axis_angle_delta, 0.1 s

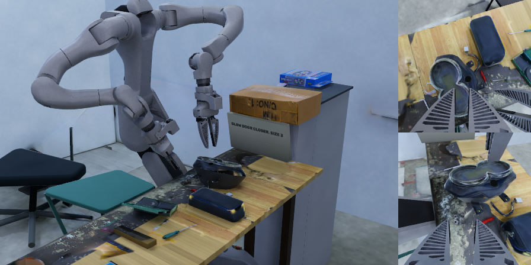R 228 -125 83, 34 41 -85, 82 -58 5, 56. L 335 -55 180, 16 -12 -98, -61 -79 -1, 28. Camera 882 -1666 849, -33 88 -34, 94 35 0

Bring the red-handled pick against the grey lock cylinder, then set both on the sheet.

right position: 0.3 0.2 -0.7; rotation: -0.90 -0.03 0.43 1.0; gripper: 5.6
left position: 0.3 -1.7 -0.1; rotation: 0.28 -0.05 0.96 1.9; gripper: 2.7
